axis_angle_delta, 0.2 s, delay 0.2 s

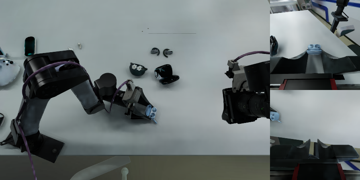R 288 -206 140, 35 20 -91, 49 -87 -1, 27. L 252 36 24, 0 -100 -7, -100 0 -1, 45. Camera 4 2 706, 42 16 -89, 35 -94 -1

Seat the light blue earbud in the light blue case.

right position: 0.0 0.0 0.0; gripper: 2.8
left position: -0.1 0.2 -0.4; rotation: 0.91 0.41 0.04 3.1; gripper: 8.4
